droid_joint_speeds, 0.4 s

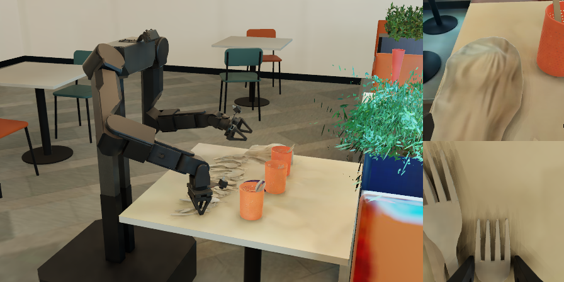R joints -47 46 75 -75 -60 10 65, 431 -308 12, 1 0 -100, 66 -75 1, 30. L joints -4 -6 2 104 4 1 -32, 440 251 117, 92 5 -38, 4 -100 -2, 99. Camera 1003 -1722 833, -33 88 -34, 94 35 0

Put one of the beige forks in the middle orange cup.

[0.01, 0.00, -0.01, 0.00, 0.00, 0.00, 0.00, 0.81, 0.00, 0.00, 0.00, 0.00, 0.00, 0.00, 0.00, 0.01]
